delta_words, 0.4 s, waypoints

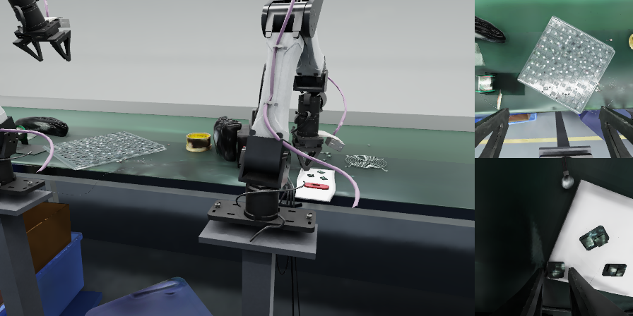R 189 321 899, 0 100 0, 3 0 -100, 24. L -524 37 1013, 13 89 44, 97 -2 -26, 90. Camera 337, 0 32 95, 100 0 0

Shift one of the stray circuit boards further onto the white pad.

R down 1 near 1 tipaway 0 close 12
